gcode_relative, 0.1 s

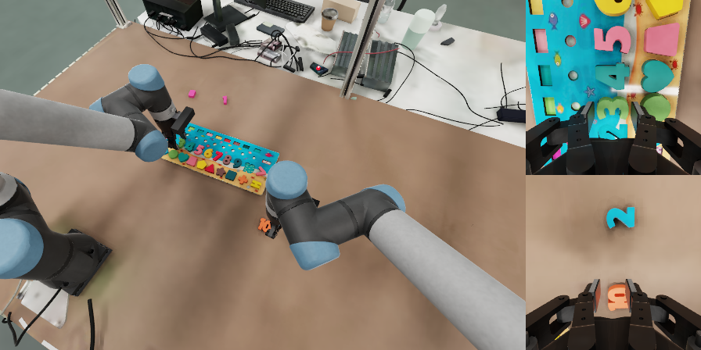R 349 44 68, -1 -1 -100, -100 0 1, 30. L 479 495 28, 0 1 -100, -100 -6 0, 42. Camera 156 -2 760, 40 20 -89, 44 -90 0

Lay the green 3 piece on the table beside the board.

T1 G91 G1 X8.6 Y-26.5 Z-0.2 A0.1 B-0.1 C-0.8 S29.2
